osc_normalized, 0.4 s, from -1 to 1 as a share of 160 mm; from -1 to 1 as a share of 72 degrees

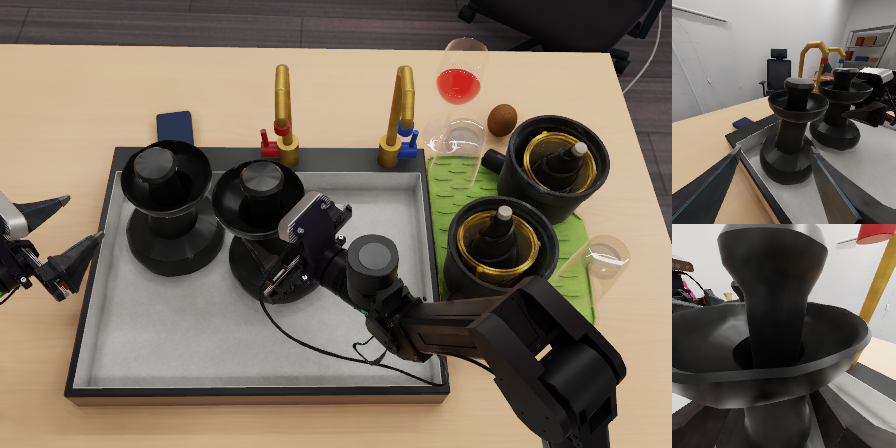R 416 76 119, 62 78 -9, 79 -62 -2, 69. L 403 325 152, 72 -69 -8, -69 -72 2, 76. Camera -5 8 853, 50 -3 -87, -1 -100 3

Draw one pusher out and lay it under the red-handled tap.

[-0.356, 0.264, 0.069, 0.005, 0.004, 0.132, 0.35, -0.189, -0.042, 0.408, 0.030, 0.068, 0.046, -0.72]
